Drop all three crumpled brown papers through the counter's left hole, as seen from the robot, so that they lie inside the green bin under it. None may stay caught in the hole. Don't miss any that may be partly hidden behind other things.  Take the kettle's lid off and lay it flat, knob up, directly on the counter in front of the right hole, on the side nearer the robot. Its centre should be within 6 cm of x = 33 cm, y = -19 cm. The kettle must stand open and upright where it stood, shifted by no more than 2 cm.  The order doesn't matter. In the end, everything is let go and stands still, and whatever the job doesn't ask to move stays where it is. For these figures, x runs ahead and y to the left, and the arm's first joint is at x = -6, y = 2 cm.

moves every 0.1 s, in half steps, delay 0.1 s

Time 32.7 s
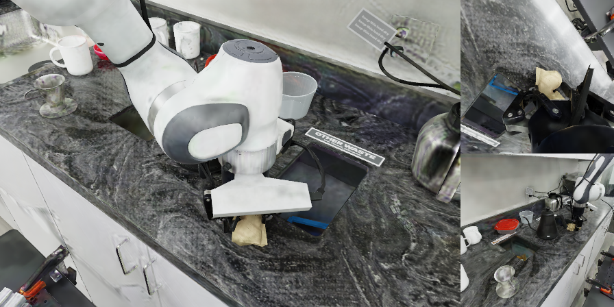C540 R503644363501600501401501490063e430497320

R496508496
R493486495
R489464493
R475436488498504502490
R458410482500504500490
R429388474502510500490
R399378465504514498490
R373384467506516497490
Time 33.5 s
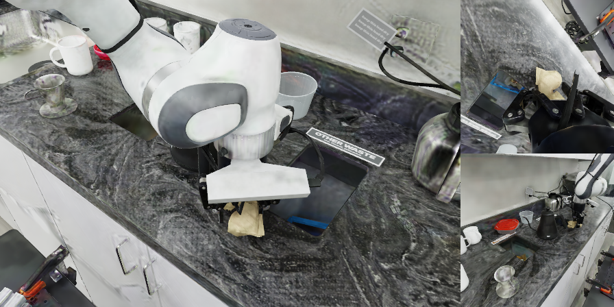C540 R500635363500600501400500491063e424495313

R359394470506518495490
R356412486506518495490
R359428498505518493490
R365444520503520494490
R367456540503520494490
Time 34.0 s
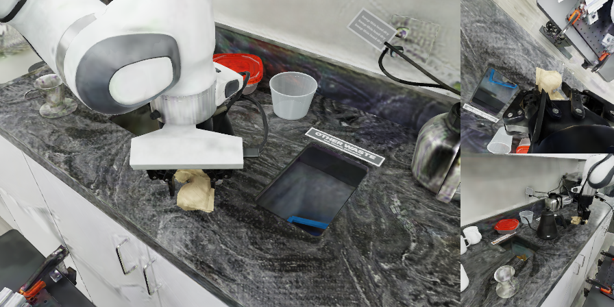C540 R479619364502600505400502499063e403493294

R367468568504522496490
R371478588504524498490
R383490609504524498490
R396500624504524500490
R420510642504526498490
